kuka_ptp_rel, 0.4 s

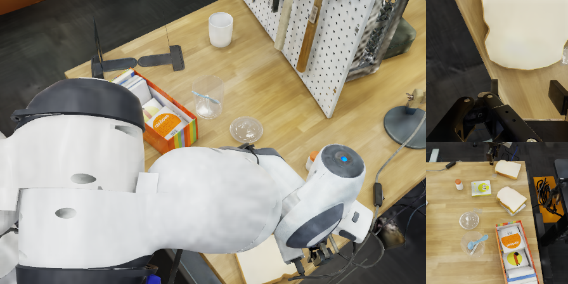R joints -63 47 34 -111 -45 145 22, 530 -284 49, 0 -1 -100, 38 93 -1, 61. Camera 147 -454 944, 35 47 -81, 81 -59 0

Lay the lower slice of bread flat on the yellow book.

PTP_REL {A1 1.01, A2 3.25, A3 -1.97, A4 0.91, A5 -2.08, A6 2.27, A7 1.28}
GRIP(60.2)
